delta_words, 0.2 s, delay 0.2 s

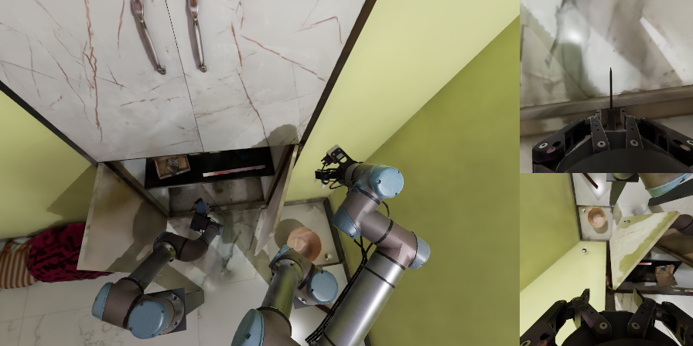R 319 786 358, -8 87 48, -98 0 -18, 87. L -250 1959 498, 0 98 18, -100 0 -3, 42. Camera 1399, 8 92 39, 100 -9 0

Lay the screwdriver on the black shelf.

R open 1 L right 0 tipaway 0 close 1
